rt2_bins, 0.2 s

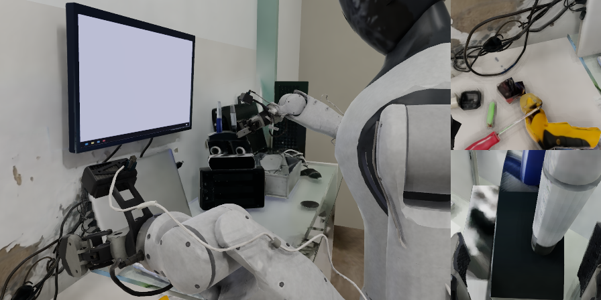R 537 -432 269, 76 49 -42, 54 -84 0, 94. L 459 342 219, 93 -27 -26, -27 -96 1, 120. Camera 73 728 477, 39 -90 -21, -92 -40 0

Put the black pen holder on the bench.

0 129 128 128 129 127 128 143 128 128 128 128 128 128 0
